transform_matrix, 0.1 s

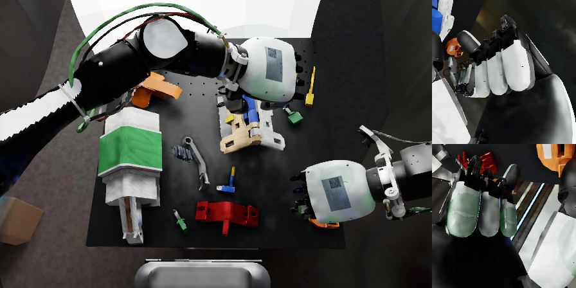R 303 -178 61, -25 -2 -97, 5 -100 0, 51, tips 39 109 70, 43 36 80, 23 76 1, 39 72 -12, 53 71 -25. L 454 -49 143, -36 -4 -93, 11 -99 0, 21, tips 34 -96 75, 36 -53 81, 15 -76 10, 30 -76 -4, 44 -76 -15. Camera 144 0 700, 39 3 -92, 2 -100 -3
right matrix: 0.967 0.055 -0.251 0.303 0.052 -0.999 -0.016 -0.178 -0.251 0.002 -0.968 0.061; gripper: 0.051; thumb: 0.039 0.109 0.070; index: 0.043 0.036 0.080; middle: 0.023 0.076 0.001; ring: 0.039 0.072 -0.012; little: 0.053 0.071 -0.025
left matrix: 0.924 0.114 -0.364 0.454 0.107 -0.993 -0.038 -0.049 -0.366 -0.004 -0.930 0.143; gripper: 0.021; thumb: 0.034 -0.096 0.075; index: 0.036 -0.053 0.081; middle: 0.015 -0.076 0.010; ring: 0.030 -0.076 -0.004; little: 0.044 -0.076 -0.015

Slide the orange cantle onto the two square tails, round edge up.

right matrix: 0.962 0.041 -0.272 0.302 0.043 -0.999 0.002 -0.178 -0.271 -0.013 -0.962 0.048; gripper: 0.058; thumb: 0.040 0.109 0.070
left gripper: 0.027
